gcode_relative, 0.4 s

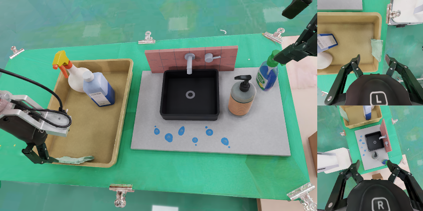R 435 -124 377, 11 42 -90, 97 -24 1, 96. L 283 414 132, -6 -1 -100, -100 -1 6, 89. Camera 142 -2 700, 43 22 -88, 11 -98 -19

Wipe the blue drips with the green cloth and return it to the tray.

T1 G91 G1 X0.0 Y0.0 Z0.0 A0.0 B0.0 C0.0 S95.8
T2 G91 G1 X-1.6 Y-3.2 Z-36.0 A0.3 B-0.5 C0.1 S96.0
